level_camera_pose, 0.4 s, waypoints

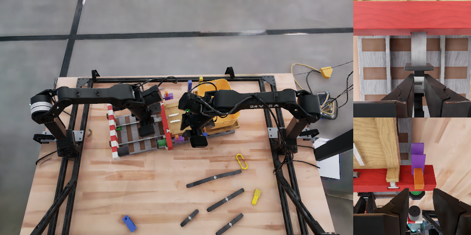R 13 853 340, -51 85 -12, 21 -1 -98, 23. L -126 917 415, 24 97 4, 21 -1 -98, 9. Camera 1017, -1 90 43, 100 1 0
R503713335449585488521499402023 L468729354524597504521499402009

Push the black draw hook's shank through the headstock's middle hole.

R503713335449585488520499402024 L471729354523597504521499402000
